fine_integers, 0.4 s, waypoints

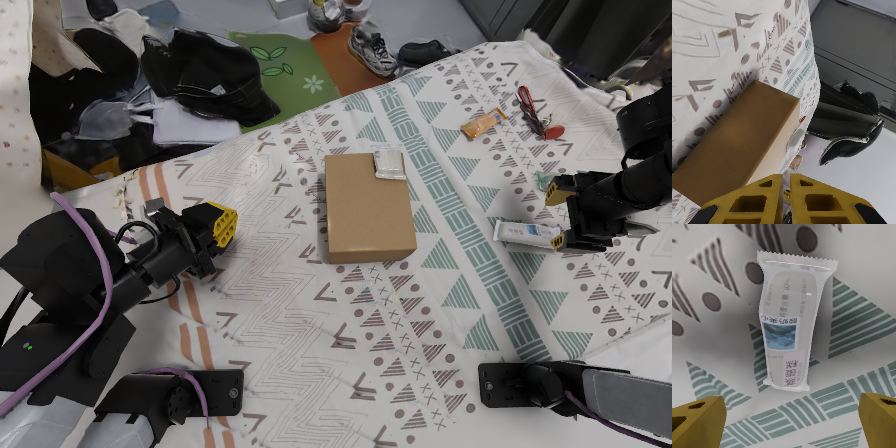R 274 -343 96, -2 1 -100, -99 13 2, 67. L 276 207 151, 69 -56 -45, 55 1 84, 3. Camera 138 48 551, 29 -1 -96, -2 -100 1
27368,-34295,9602,20703,-23557,-319,6708,27554,20745,15120,16649,12016,3307,340

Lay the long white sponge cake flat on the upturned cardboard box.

27032,-34514,2053,19864,-24254,-220,6784,27551,20747,15122,16643,12012,3327,360
